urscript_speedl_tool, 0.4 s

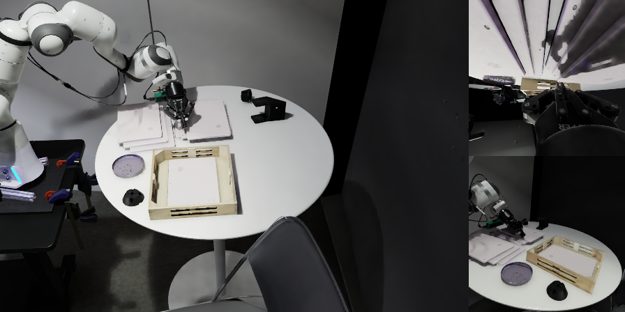R -200 948 1302, 27 61 -75, 94 -1 33, 7. Camera 1006, 0 65 76, 100 0 0

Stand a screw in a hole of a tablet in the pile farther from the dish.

speedl(in_tool([0.002, 0.000, 0.002, 0.00, 0.00, 0.00]), a=5)
rq_move(235)
